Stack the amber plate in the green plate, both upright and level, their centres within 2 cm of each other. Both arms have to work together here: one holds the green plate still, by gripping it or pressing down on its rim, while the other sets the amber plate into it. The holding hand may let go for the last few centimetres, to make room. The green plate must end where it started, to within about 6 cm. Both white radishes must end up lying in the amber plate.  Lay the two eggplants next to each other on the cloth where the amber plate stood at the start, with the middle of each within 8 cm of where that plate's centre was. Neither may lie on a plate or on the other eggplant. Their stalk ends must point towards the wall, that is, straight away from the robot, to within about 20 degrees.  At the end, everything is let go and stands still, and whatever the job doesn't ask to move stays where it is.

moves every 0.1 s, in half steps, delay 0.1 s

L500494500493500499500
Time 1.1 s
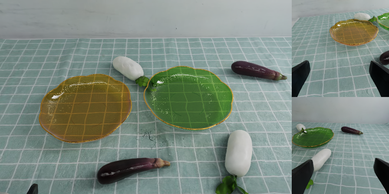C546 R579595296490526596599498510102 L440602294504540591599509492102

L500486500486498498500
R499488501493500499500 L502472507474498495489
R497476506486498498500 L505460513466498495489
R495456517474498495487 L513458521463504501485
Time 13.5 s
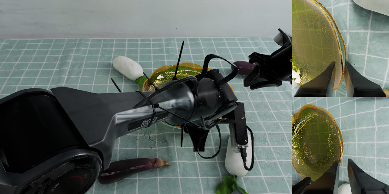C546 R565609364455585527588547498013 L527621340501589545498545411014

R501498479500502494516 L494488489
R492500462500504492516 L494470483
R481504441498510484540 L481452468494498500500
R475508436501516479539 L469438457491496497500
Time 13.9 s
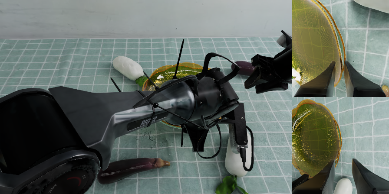C546 R566608359458587527590544496035 L527619339500589545498545411014

R477508446501516479525 L466446457490496496500
R480508448504518476526 L448474453483492495526
R481508447504518476520 L428496451476488491526
R483506443505520474510 L418508450471486490515
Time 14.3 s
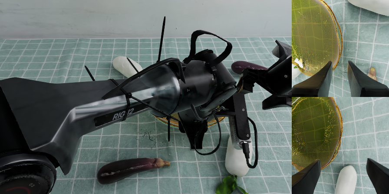C546 R561609348472592529594533488081 L522610332503592540501540408031

R480506443505520474500 L415512456470486488531
R478506441508522474500 L419512457471486487529
R480506443506522476500 L422514457473486488516
R478506441509520476500 L422514457473484488500
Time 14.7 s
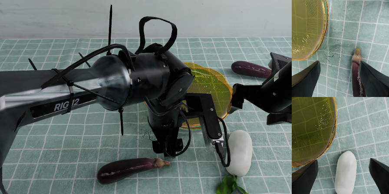C546 R557610336492594532596516476085 L507611324506597523512522403068

R480506443508518477500 L427512458473486488500
R483506448506516479500 L434510462477486489500
R489506456505514483500 L447508469480490492500
R493506461504510487500 L455506472486492495500
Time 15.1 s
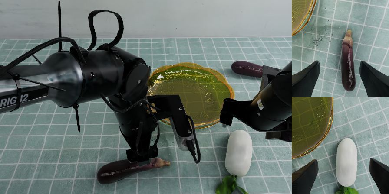C546 R554610329504593536595508469085 L497612319510599513520511403068

R495506465501508490500 L462504473487494496500
R495506468500506492500 L465504473489496498500
R496506472498504493500 L470502477490498499500
R498506476500502494500 L472504477492498500500
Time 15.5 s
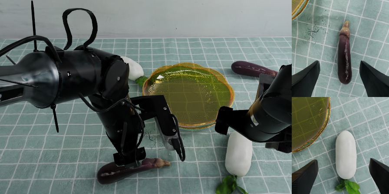C546 R552610324510592538594504465086 L492612317512599509524506403068

R498506479 L474504478492498500500
R497506480500502494500 L475504480492498500500
R497506480500502494500 L475504480492498500500
R498506482500502494500 L480504481492498500500
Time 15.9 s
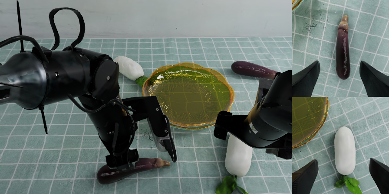C546 R551610321512592538593503464086 L489612315513599507524504403068

R501506487 L484504482493498499500
R503506491 L490504485494498500500
R504506493 L491504486
R505506494 L493504487
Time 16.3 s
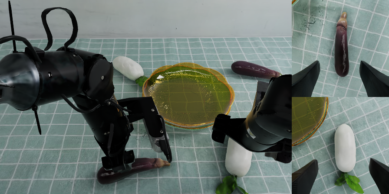C546 R551610320513591538593502463086 L488612314513599506525503403068

R503504494 L493504487
R501504496 L494504492
R503504497 L497502494
R503504497
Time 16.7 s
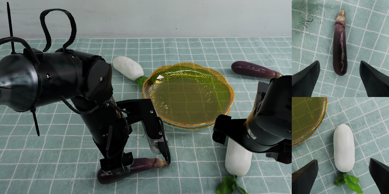C546 R551611319514591538593502463086 L487612313513599505525501403068

hold
hold
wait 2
R503514506 L501516501
R505528513 L503532503
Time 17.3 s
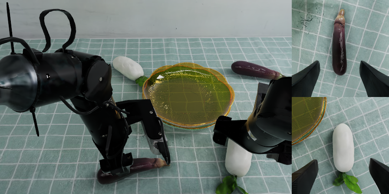C546 R552611319514591538593501463086 L487613312512599504526500403068

R506554522499498499500 L506558505
R509572534 L510580510
R505556530 L510564510
R502548527 L510556510
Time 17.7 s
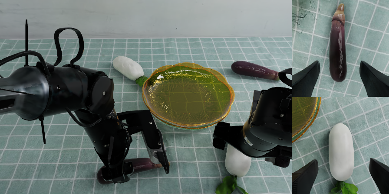C546 R554619322516591537593498464086 L486621312512599503526499403068

R501546525 L513552510
R502542521 L512548508
R501534517 L511540505
R499520513500498503460 L510524504501502499460
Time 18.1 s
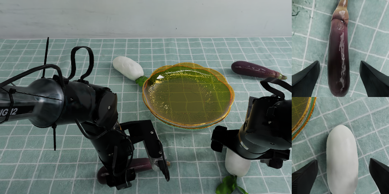C546 R554626325516591537593498464086 L487628313512599503527500404068

R497512509500498503460 L507516504501502499460
R497510506500498503460 L506510503501502499460
R497508503500500503460 L506510503501502501464
R497508503500500503460 L503510503501502501466
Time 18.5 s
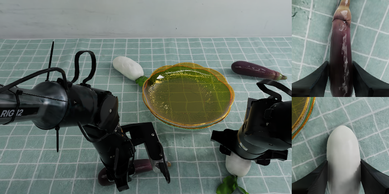C546 R555627325516591537593498464046 L488629313513599503526499404035

R497506503500500503460 L503510503501502501466
R497490503500500503460 L503490503501502501466
R497476503 L503472503
R495442514500496503490 L495448517500490500490
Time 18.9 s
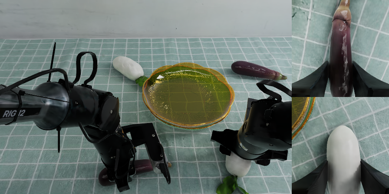C546 R555627325516591537594498465046 L488630313513599503526500403035

R490410529500492503490 L487428534500480500490
R491426524501494501490 L488440530501482501490
R495458511 L488462519501488501490
R499484501 L490480507
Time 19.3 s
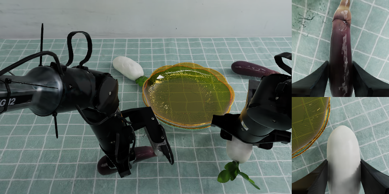C546 R553617329514591538595499468047 L488623317512599504532500405035

R499492501 L493486504
R497490503 L495486506
R497492503 L497486506
R500494503 L497488506
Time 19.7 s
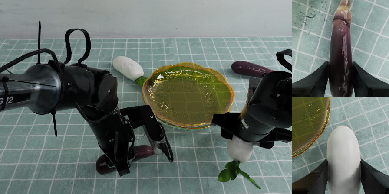C546 R553616329514592538595499468047 L487622317512599504533500406035

R501496501 L499492504
L500496503
hold
hold
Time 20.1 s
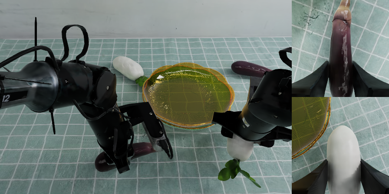C546 R553616329513591538595500468047 L487621318512599505534500406035

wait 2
R493486516499498501490 L493488513500496500490
R488472533499494501490 L488476524500490500490
R482466554499486499490 L484474532499482501490
R478472564497478497490 L483478533499476501490
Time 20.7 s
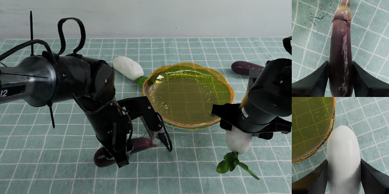C546 R552612333511591539595501469047 L486618320512599505537501407035

R477478569494474497490 L483486530497472503490
R474486572494472497490 L482494527496472502490
R473494576496470499490 L482500527496470502490
R471498577497468497490 L483502530496470502490
